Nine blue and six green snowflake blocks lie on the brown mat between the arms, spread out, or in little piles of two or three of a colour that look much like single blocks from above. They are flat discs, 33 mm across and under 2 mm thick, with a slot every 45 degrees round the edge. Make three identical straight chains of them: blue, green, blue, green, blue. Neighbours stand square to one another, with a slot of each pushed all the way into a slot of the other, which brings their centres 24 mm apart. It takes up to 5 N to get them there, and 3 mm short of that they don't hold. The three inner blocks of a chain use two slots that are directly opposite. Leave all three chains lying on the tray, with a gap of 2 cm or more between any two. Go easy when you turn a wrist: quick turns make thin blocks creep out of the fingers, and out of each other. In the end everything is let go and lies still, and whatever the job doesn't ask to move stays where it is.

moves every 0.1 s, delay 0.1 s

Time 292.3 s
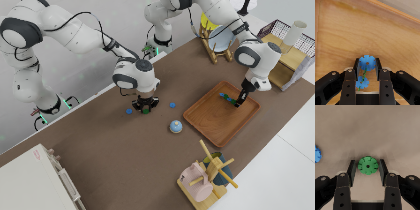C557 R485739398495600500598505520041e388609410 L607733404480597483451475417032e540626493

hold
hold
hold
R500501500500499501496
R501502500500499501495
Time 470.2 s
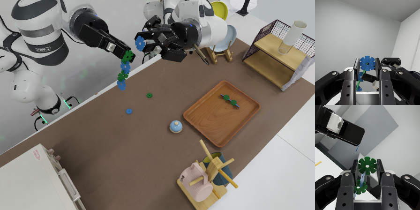C557 R485581336570494429448428455032e330603398 L492577340432463437444471578032e517617497

L490469505494499502490
L489469504494499502490
L490469506494499502490
L492470508494499502490
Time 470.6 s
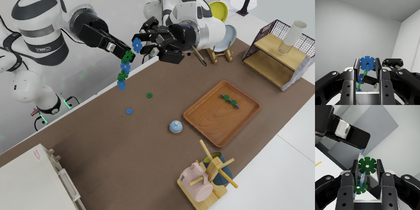C557 R485581336570494429448428455032e330603398 L490577339432462437444472578032e517618495

L494471510494499502490
L495471511494499502490
L495471511494499502490
L495471511494499502490
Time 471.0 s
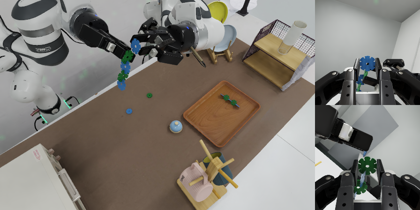C557 R485581336570494429448428455032e330603398 L490577338432462437444472578032e516619494

L496474510495499502490
L497482508496499502490
L499490506
L500497504
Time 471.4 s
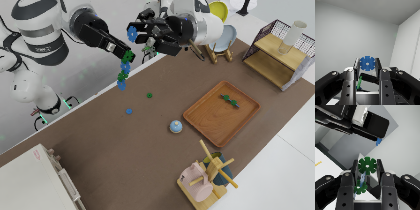C557 R485581336570494429448428455032e330603398 L488570340433458439444475579032e516619494

L501501503
L501503502
L500503502
L500503502
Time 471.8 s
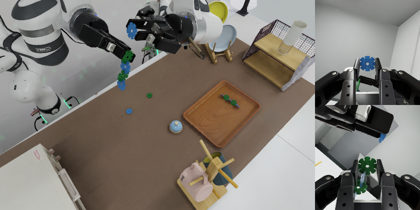C557 R485581336570494429448428455032e330603398 L488569340434457439444475579032e516618495

L501502502
L501501501
hold
hold
